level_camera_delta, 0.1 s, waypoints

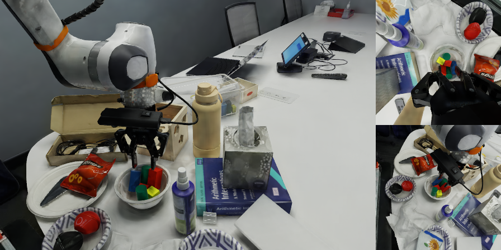R -133 444 523, -4 98 -18, -98 0 19, 48. Camera 558, -2 53 85, 100 4 0

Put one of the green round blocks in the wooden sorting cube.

R496520479501501501500
